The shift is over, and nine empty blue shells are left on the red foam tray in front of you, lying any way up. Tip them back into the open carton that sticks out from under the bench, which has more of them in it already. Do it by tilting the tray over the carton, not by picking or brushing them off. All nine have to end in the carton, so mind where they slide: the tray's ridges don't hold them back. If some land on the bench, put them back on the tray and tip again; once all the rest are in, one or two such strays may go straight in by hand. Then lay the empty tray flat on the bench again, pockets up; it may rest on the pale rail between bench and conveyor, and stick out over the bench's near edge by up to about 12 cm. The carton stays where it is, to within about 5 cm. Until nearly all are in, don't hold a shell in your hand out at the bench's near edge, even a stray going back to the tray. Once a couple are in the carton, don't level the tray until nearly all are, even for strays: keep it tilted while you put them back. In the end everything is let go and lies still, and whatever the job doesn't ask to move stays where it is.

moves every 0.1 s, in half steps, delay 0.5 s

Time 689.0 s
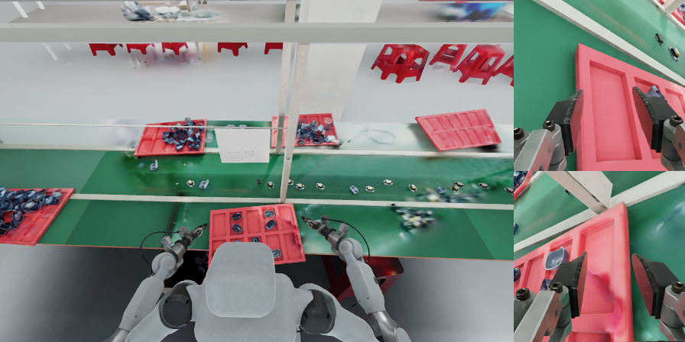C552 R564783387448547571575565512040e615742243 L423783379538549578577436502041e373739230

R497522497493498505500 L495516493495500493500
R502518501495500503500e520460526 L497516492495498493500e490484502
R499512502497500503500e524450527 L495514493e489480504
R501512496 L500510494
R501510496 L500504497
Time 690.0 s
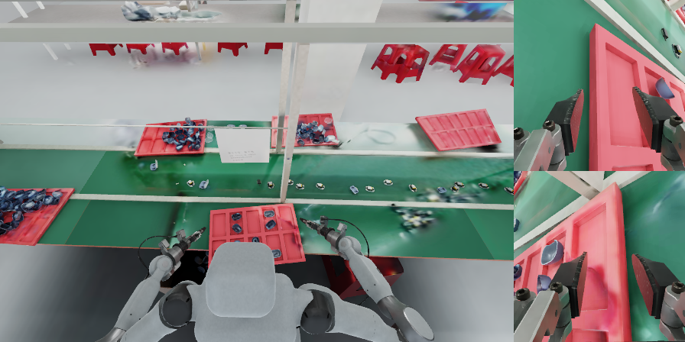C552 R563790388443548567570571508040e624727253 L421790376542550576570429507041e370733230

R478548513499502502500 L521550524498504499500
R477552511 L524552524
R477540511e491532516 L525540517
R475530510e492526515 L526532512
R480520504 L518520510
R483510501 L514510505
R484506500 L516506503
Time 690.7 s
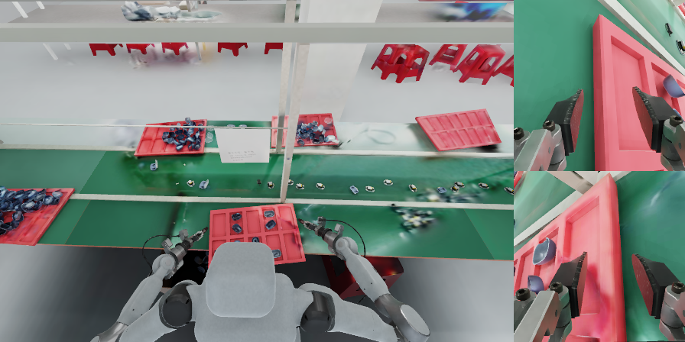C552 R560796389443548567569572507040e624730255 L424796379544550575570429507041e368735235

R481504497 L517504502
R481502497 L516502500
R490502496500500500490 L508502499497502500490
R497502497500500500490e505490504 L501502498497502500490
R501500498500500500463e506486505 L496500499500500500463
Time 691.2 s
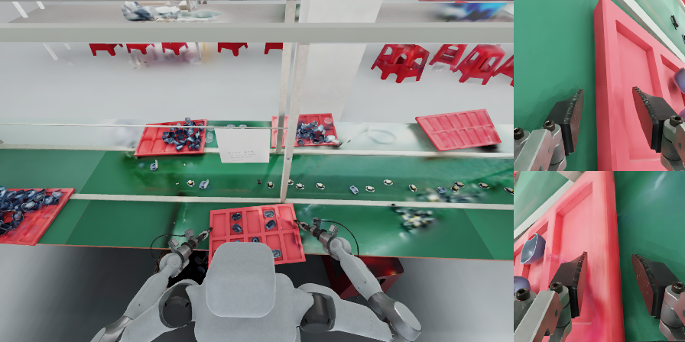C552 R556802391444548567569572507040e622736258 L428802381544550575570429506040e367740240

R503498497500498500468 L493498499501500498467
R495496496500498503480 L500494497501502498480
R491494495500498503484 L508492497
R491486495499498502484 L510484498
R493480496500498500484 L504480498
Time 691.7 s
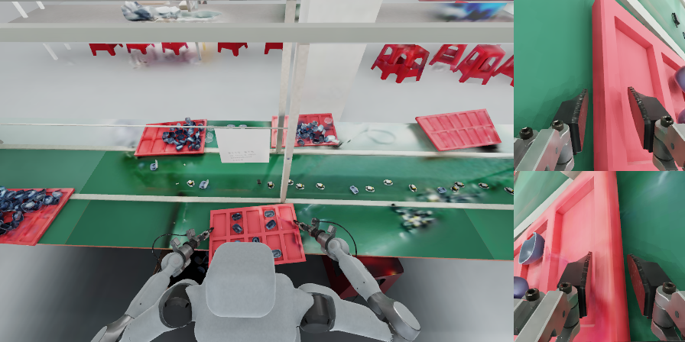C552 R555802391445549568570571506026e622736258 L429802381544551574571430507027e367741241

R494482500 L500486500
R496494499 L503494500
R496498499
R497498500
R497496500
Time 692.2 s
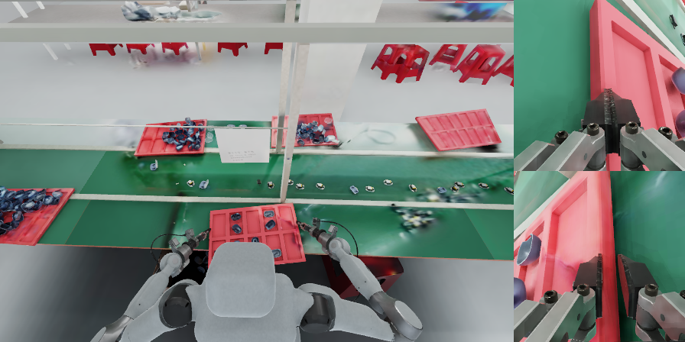C552 R555801391444549567570572506017e623734258 L429801381544550574570429506000e367740240

R496498499
R496498499
R497498500
R497496500
R496498499
R496498499
R497498500
R497496500
R496498499 L493500499500500500520
R496498499503500503490 L487498499500500500520
R496496499 L484496500500500500516
R498500499506500502490 L489502501500498500525
R500498500509500502490 L493504499500498500521
R501502498507500504490 L497508500500500500514
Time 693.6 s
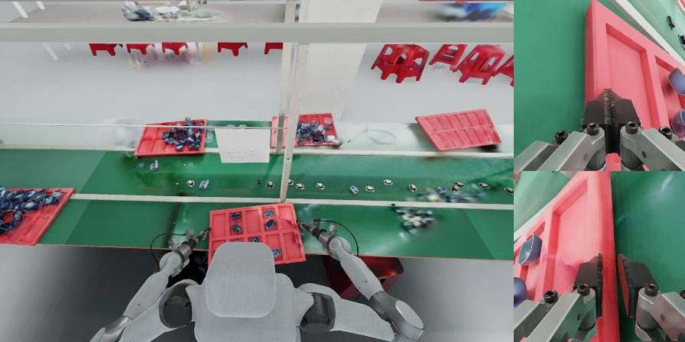C552 R555800391444549567570571507016e623733258 L429799381544550574570429506002e367739240

R500500500507500501490 L497512500
L499508502
hold
hold
hold
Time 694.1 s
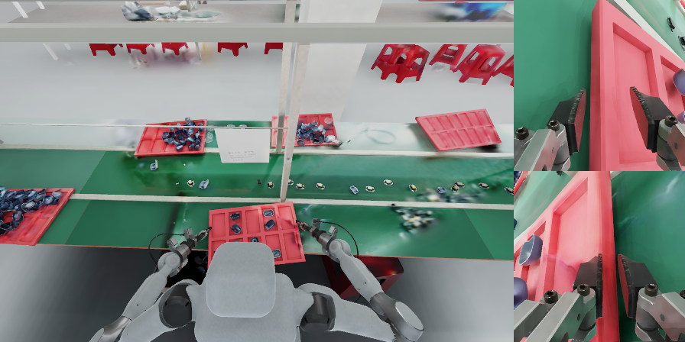C552 R555799391443544569568572510016e623734257 L427799381544550574570429506038e367738239

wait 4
L507506498
L515512498
L518510497
L514506499
L511504499
L511502499
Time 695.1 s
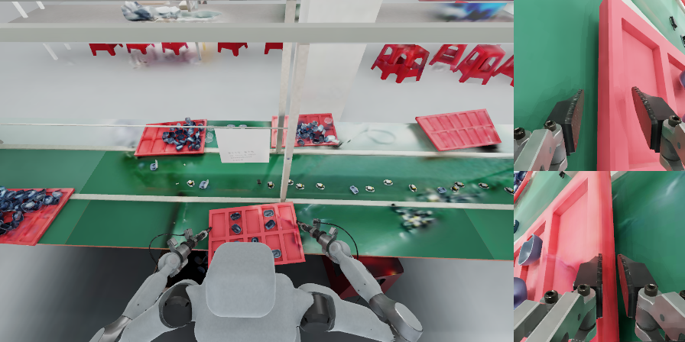C552 R555800391443542570568572512016e622734257 L427800381544550574570429506040e367739240

L505502497497500500490
L500502497497500500490
L494502498500500500463
L494498498500500500468
R497502497500500503486 L497496497500500500476
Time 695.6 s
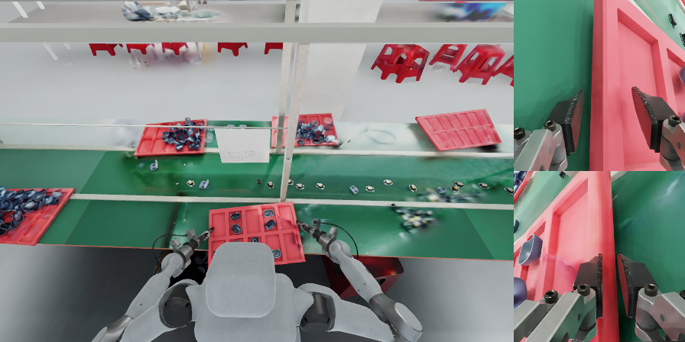C552 R555799391443542570568572512016e622735257 L431802381544550575570429506040e368741240

R498500499500500503486 L498494499500500500476
R501500498500500500486 L500490497500502500476
L501486498
L503490500
L503494500
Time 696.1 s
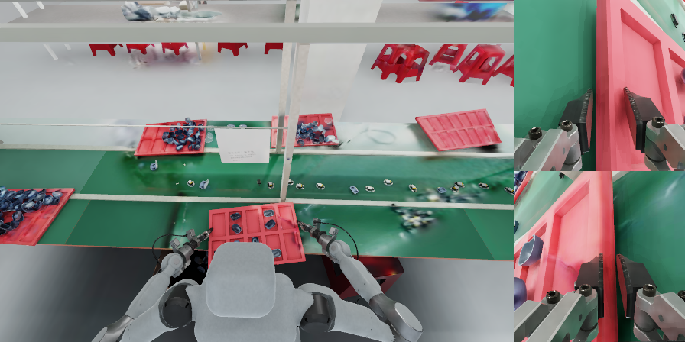C552 R555799391443542571568572512015e622735257 L430802381544550574570429507025e368741240

hold
hold
hold
hold
hold
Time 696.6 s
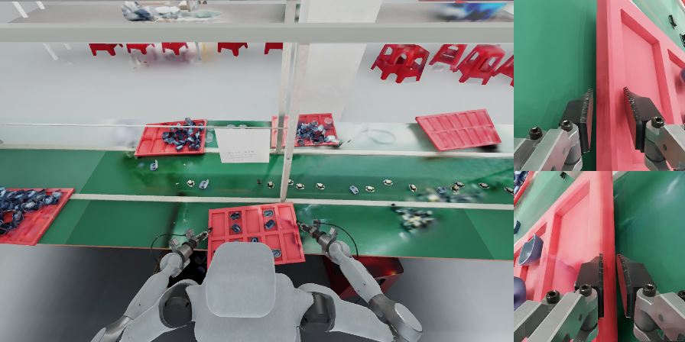C552 R555800391443542571568573512015e622735256 L429801381544550574570429506024e368740240

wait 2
R499502502 L501502498504500501490
L501502498510500501490
R500504500 L500504497511500499490
R498506499499500502495 L498508496508498499490
R498508499499500502526 L496508499
R501508498500500500526 L497508500
R501506498500500500534 L497504500
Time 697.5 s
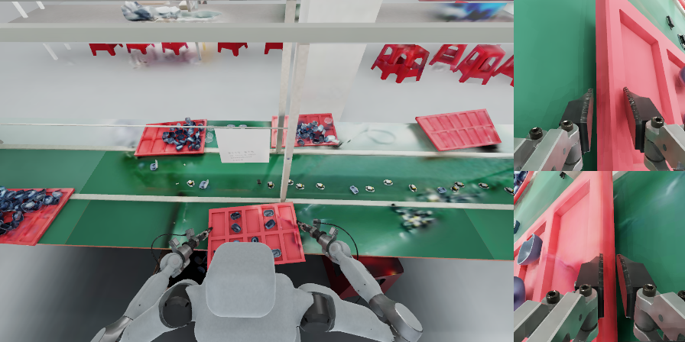C552 R555799391443542571568572512010e622735257 L430799381544549575571429504024e368740239

R503504500499500502519
R503506500499500502510
R503506500
R501506498
R501506498
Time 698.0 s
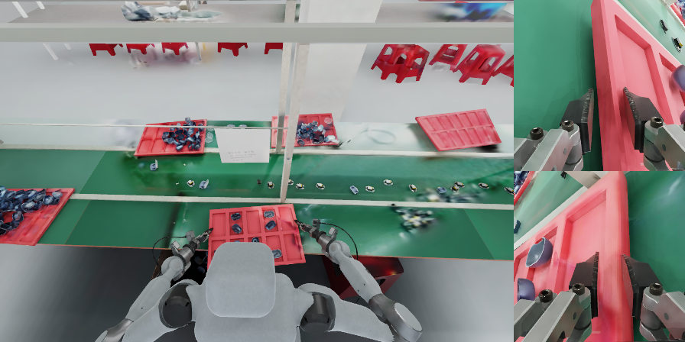C552 R554800391443542571568572513025e622735257 L430800380544545578570429501023e369741237

R501506498
R501506498
R501504498
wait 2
R498506496494500498500 L500500500497500500490
R498512490488502495500 L500500500492500501490
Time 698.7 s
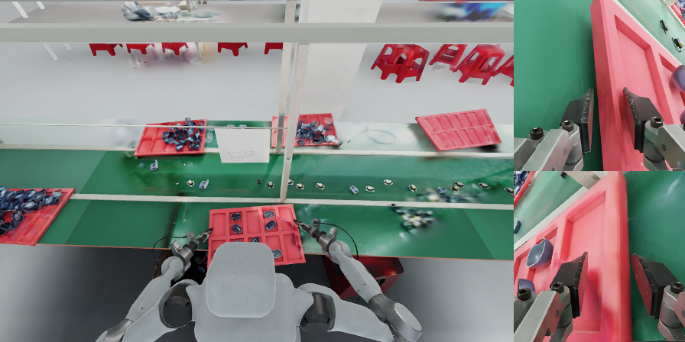C552 R555800391442541570567573512039e622735257 L430800380544545578570429501023e369741237

R491506492490500496500 L500498503490500499490
R486504495491498498500 L500494506492502501490
R490504499 L500496503
R489504498 L500494503
R494506498500500500490
R500508497500500500491
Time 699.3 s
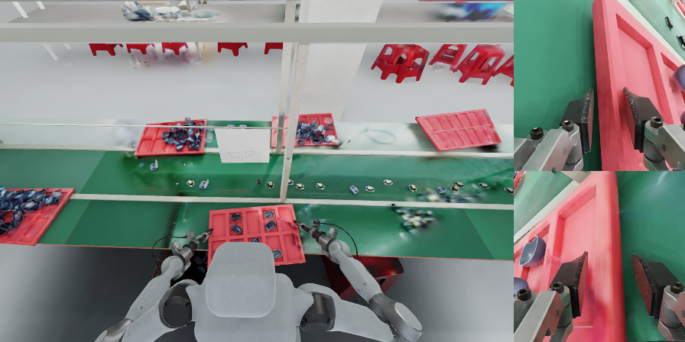C552 R555802390444546569569572508039e622735257 L430801380544548576570429504023e369741238

R505508497500500500464
R507506498500500500468
R501498498499500502480
R495494496 L507498498
R494490495 L507498498
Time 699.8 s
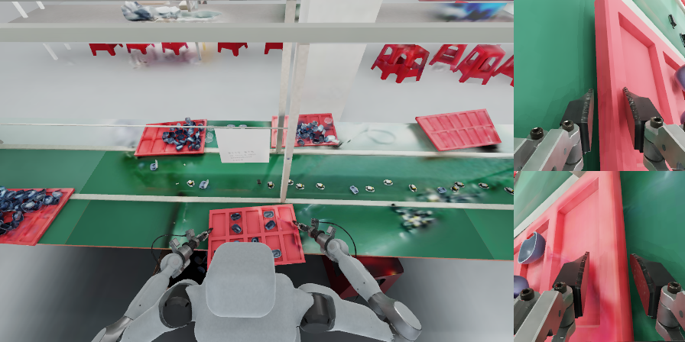C552 R553802390444548567570572506034e622735258 L429801381544550575570429506023e368740239

R494484495 L504496498
R493480496 L503496500
R496486499
R498494499 L494500500
L494500500
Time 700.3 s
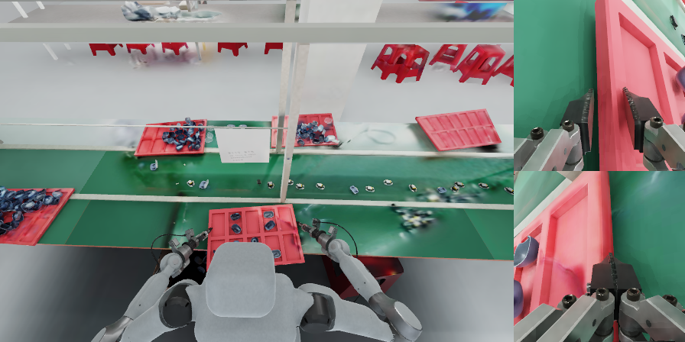C552 R556803390445549568570571505000e622735258 L429801381544550575571430506023e368740239

L494500500
L494502500
L494502500
L494502500
L494502500
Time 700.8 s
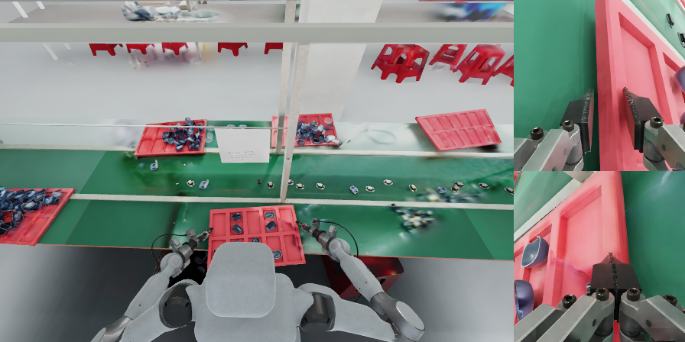C552 R555800390444548567569572506000e623732258 L430800381545550574570429505023e367740240

L494502500
L496502502
L496500502
L496500502
L496502502
L496502502
R511496499500504500514 L499496510
R520492499500510500506 L501492517499502502490
R531492498501514498512 L508488536500506503490
R534492495500516500508 L512486550502510504490
R535496496500516500522 L515486564502512504490
R532496496500514500517 L517486571500514503490
R520500496500510500511 L510490546500508503490
R515502498500508500513e495504485 L510496546500508503490
R515502498500508500511 L517502550499510502490
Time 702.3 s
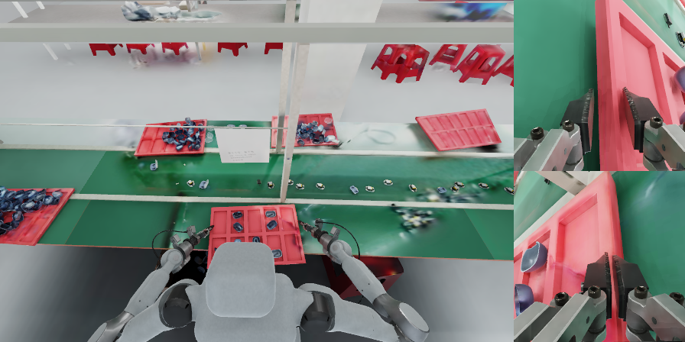C552 R560799390450548572570572500010e624729256 L432798385547551573571430503023e366741245

R514502499500506500507 L507496543502506501490e489496555
R507502498 L507502535501504498490e489492546
R506504500502504501500 L509512532500506500490
R504504501 L506510527
R503504500 L503512518501502496490
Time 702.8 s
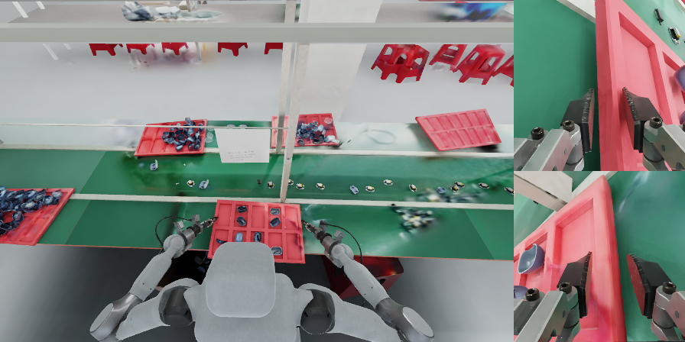C552 R566798389458549576569572493035e624726252 L437796398553552567572431496023e363745260

L501518511e494492519
L498520509500502497490e490484520
L496516505500502497490
L495516503501500496490
L496518502
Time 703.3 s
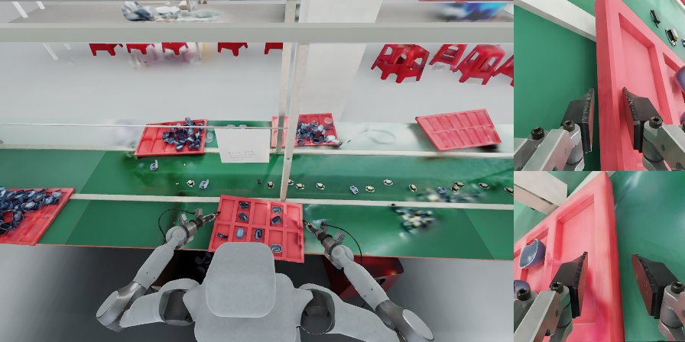C552 R567799389460548578569572491039e624727251 L440797405557551565572431491022e363746270

L496516502
L496514502500498497490e496492505
L496514502e495492506
L497512500
L496506502
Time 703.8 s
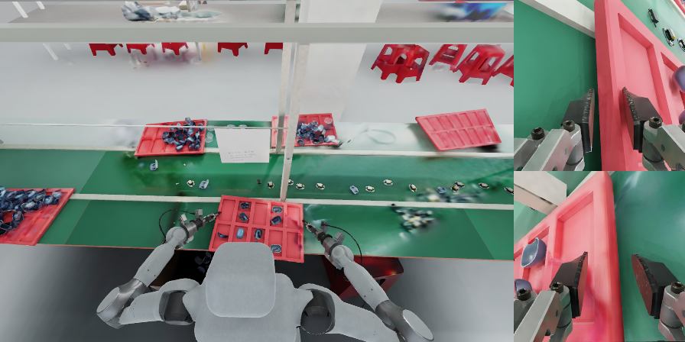C552 R568799389460548578569572491039e624727251 L440800406560548564569428489022e362746273

L496504502
L496504502
L496502502
L496502502
L496502502
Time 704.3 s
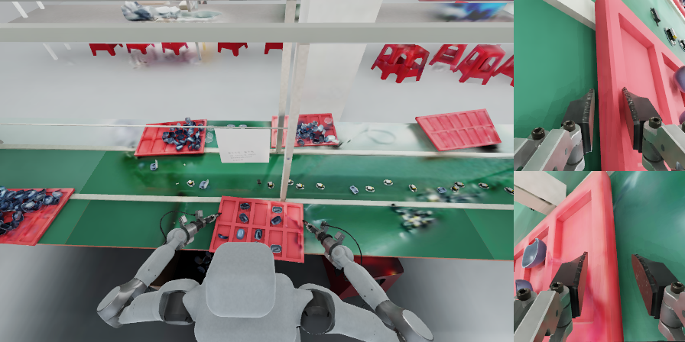C552 R568799389460548578569572491039e624727251 L440802406561547565567427490022e362745273

L496502502
L496502502
L496502502
L497502503
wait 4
R495508517 L500504500501500498490
R491516535500498500500 L500504500
R487516536 L501504498
R485512532 L501504498
R488506516
R489504509
R488506505
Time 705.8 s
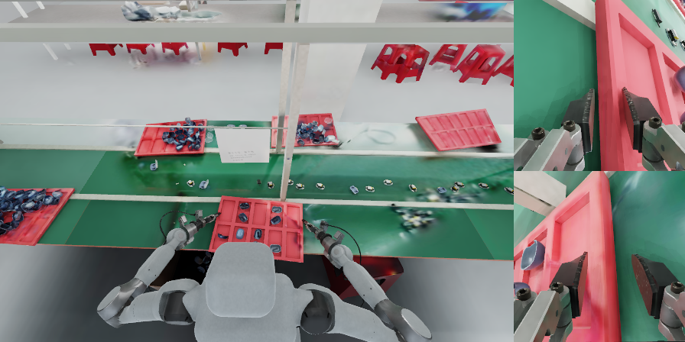C552 R567800391459548578569572492039e623729252 L439803407560546565567427490022e362746273

R486504501
R487504499 Le495490503
R493504496498498499490 Le493490505
R497504495498498499490 L501502496
R504502495498500499463 L501500496
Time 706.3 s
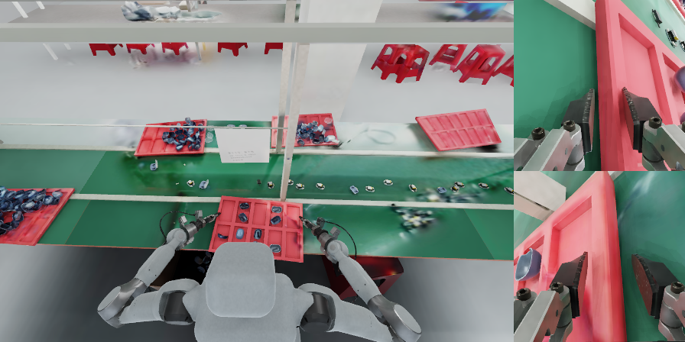C552 R564802397459547578569572492039e621736256 L439803407560546565567427489022e362746273

R508498497500500500468 L503498497
R503492497499498502481 L503494497
R501492498500498500481 L503492497500502500481
R502488501500500500481 L503486497500500500481
R502482501 L504480498501500498481
